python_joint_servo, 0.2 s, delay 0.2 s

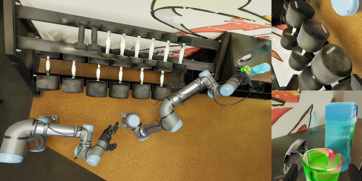R joints -147 -114 -42 -34 89 0, 334 -1143 815, 52 -84 -16, -85 -52 0, 82. L joints 170 -88 -103 -40 143 62, -18 -173 505, 69 -52 -49, -22 50 -84, 84. Camera 8 -8 1757, 18 -26 -95, -4 -97 26
right.servo_j([-2.557, -1.996, -0.737, -0.591, 1.555, 0.001])
right.gripper.move(0.082)
left.servo_j([2.969, -1.537, -1.797, -0.691, 2.487, 1.079])
left.gripper.move(0.084)

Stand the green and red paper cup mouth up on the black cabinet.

right.servo_j([-2.551, -1.804, -0.962, -0.557, 1.550, 0.002])
